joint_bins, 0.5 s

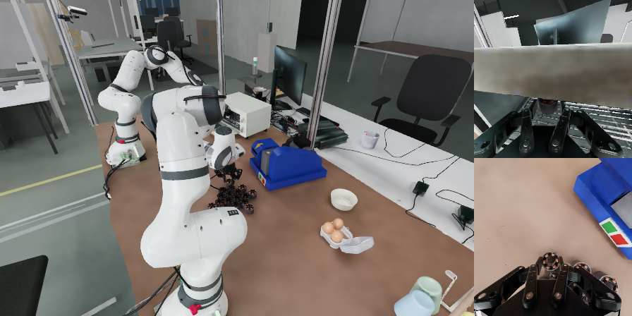R joints 77 28 -21 -127 32 169 -18, 364 -42 42, 19 21 -96, 75 -67 0, 43. L joints 35 44 -35 -118 160 124 -148, 734 597 86, 90 33 -30, 34 -94 0, 56. Camera -126 -927 853, 43 71 -55, 86 -52 0

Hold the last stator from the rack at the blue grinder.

125 129 132 126 132 131 123 9 128 128 128 128 128 127 128 38
